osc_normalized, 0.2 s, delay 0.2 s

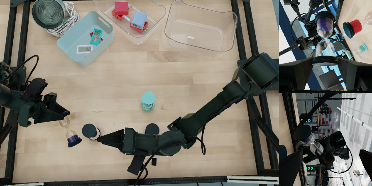R -245 87 206, 11 99 0, 0 0 100, 79. L -163 213 179, -31 -95 -6, 44 -9 -89, 46. Camera -308 -4 909, 27 -2 -96, -4 -100 1

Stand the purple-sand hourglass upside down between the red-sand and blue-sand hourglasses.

[0.000, 0.000, 0.000, 0.000, 0.000, 0.000, -0.99, -0.002, -0.023, 0.021, 0.015, 0.086, 0.064, 1.00]
